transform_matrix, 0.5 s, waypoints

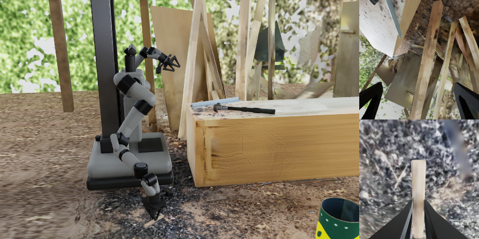R 68 -578 82, 1 -1 -100, 63 -77 1, 14. L 278 251 622, 79 -5 -61, -30 84 -45, 89. Camera 10 -1809 1018, 13 93 -34, 99 -14 0
right matrix: 0.775 0.632 0.005 0.068 0.632 -0.775 -0.007 -0.578 -0.001 0.009 -1.000 0.082; gripper: 0.014
left matrix: -0.531 -0.296 0.794 0.278 -0.539 0.841 -0.047 0.251 -0.654 -0.453 -0.606 0.622; gripper: 0.089

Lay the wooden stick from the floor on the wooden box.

right matrix: 0.328 0.944 0.042 0.201 0.944 -0.329 -0.002 -0.542 0.012 0.040 -0.999 0.133; gripper: 0.000
